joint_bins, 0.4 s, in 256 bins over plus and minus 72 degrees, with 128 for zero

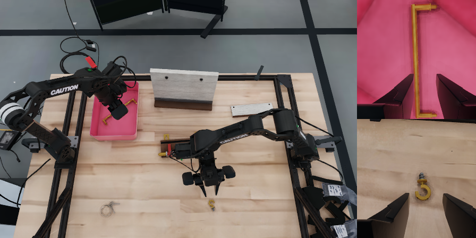R joints 2 126 82 -56 -49 -99, -146 -100 49, -75 -14 -65, -15 99 -3, 33. L joints 50 87 49 -43 2 10, 202 274 64, 10 -14 -99, -78 -62 1, 21. Camera -305 10 1041, 41 0 -91, 0 -100 -1

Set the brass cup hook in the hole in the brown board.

129 130 131 125 128 124 108 130 129 127 130 128 129 63
